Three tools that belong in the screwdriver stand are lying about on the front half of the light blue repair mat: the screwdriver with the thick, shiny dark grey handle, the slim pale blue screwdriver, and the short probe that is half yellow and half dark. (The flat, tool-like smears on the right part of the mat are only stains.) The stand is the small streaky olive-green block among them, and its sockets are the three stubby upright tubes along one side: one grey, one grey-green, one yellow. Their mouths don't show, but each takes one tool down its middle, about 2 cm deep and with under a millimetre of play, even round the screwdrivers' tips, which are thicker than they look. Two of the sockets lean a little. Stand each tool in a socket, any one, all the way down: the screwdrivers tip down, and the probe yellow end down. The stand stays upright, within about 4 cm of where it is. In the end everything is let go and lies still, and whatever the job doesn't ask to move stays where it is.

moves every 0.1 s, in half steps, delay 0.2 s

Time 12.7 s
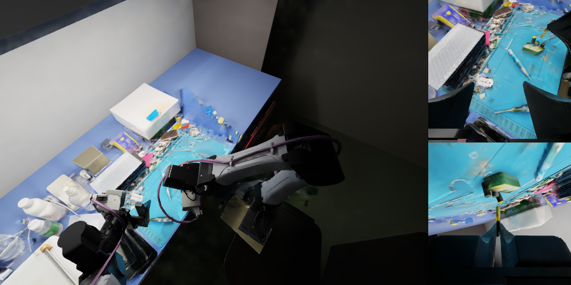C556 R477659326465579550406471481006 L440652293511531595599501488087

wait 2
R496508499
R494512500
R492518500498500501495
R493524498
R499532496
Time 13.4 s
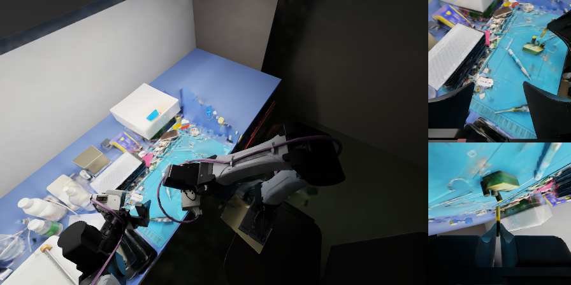C556 R476658326464579550407469481006 L440652293511531595599501488087

R503534497
R507532496498500494495
R512532497498500492495
R512530497498500492495
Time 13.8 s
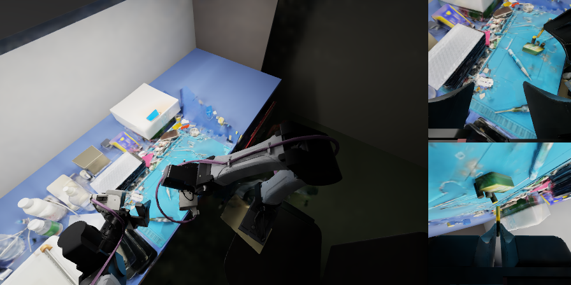C556 R474659326462578550407468481006 L440652293511531595599501488087

R512530497498500492495
R512530497498500492495
R512530497498500492495
R514526496498500492495
R510518497
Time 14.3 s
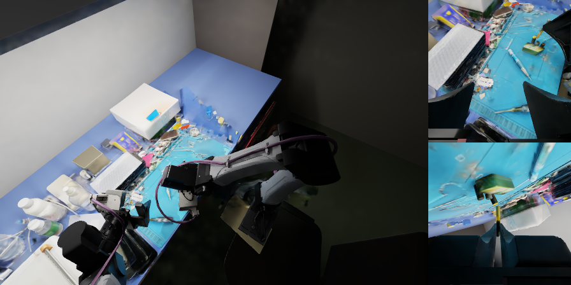C556 R475660326464579550407469481006 L440652293511531595599501488087

R506508498
R503504497
hold
hold
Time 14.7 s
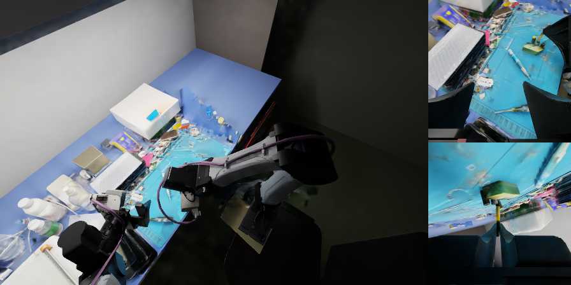C556 R476662326465580549406471481006 L440652293511531595599501488087

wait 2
R500504500
R500506500502500501495
R502508499
R502506499
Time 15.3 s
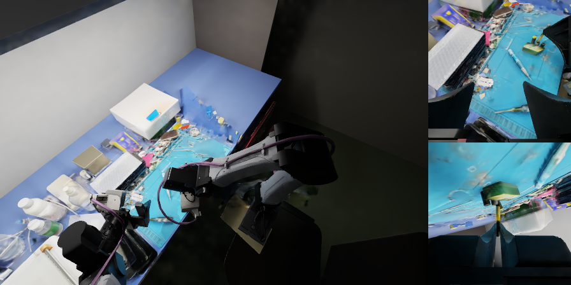C556 R476663325465580549406471481006 L440652293511531595599501488087

R504506501
R506506500
R508508500
R510508499
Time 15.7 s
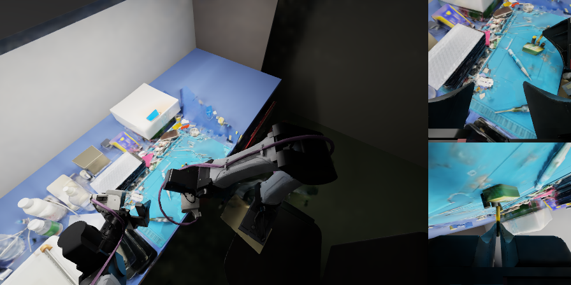C556 R476663325464579550407470481006 L440652293511531595599501488087

R512508499
R515508500
R515510500
R515508500
